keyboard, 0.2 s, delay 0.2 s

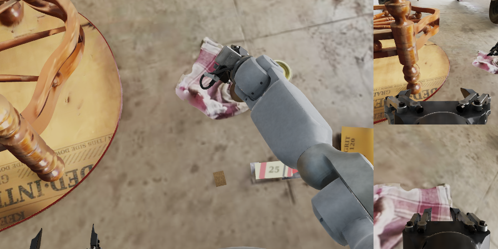R 87 1213 598, -20 80 57, 56 -38 74, 37. L -227 1006 138, -7 57 82, 100 0 8, 97. Camera 1246, 0 95 33, 100 0 0

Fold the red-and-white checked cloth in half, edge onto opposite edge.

R> f1 s4 x1
